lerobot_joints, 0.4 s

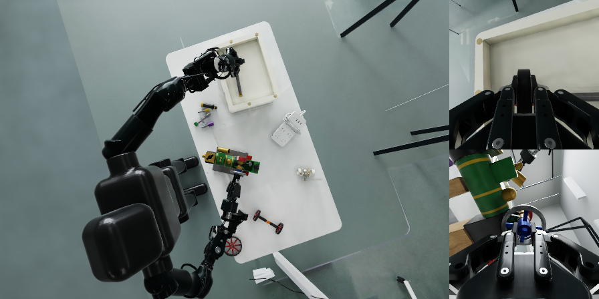R joints 17 -20 33 78 -44 19 26, 364 -8 199, 55 84 1, 24 -17 96, 24. L joints -74 30 48 -24 -121 18 18, 554 511 173, 59 18 -79, -12 -95 -30, 21. Camera 334 84 1414, 1 4 -100, 95 -32 0
{"right_j1.pos": 17.0, "right_j2.pos": -19.7, "right_j3.pos": 32.7, "right_j4.pos": 77.8, "right_j5.pos": -43.8, "right_j6.pos": 19.4, "right_j7.pos": 26.0, "right_grip.pos": 27, "left_j1.pos": -74.5, "left_j2.pos": 30.3, "left_j3.pos": 47.8, "left_j4.pos": -23.9, "left_j5.pos": -121.0, "left_j6.pos": 18.3, "left_j7.pos": 18.4, "left_grip.pos": 24}

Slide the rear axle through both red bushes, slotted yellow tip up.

{"right_j1.pos": 17.0, "right_j2.pos": -19.7, "right_j3.pos": 32.7, "right_j4.pos": 77.8, "right_j5.pos": -43.8, "right_j6.pos": 19.4, "right_j7.pos": 26.0, "right_grip.pos": 22, "left_j1.pos": -83.5, "left_j2.pos": 34.8, "left_j3.pos": 48.9, "left_j4.pos": -34.9, "left_j5.pos": -119.4, "left_j6.pos": 19.8, "left_j7.pos": 15.3, "left_grip.pos": 0}
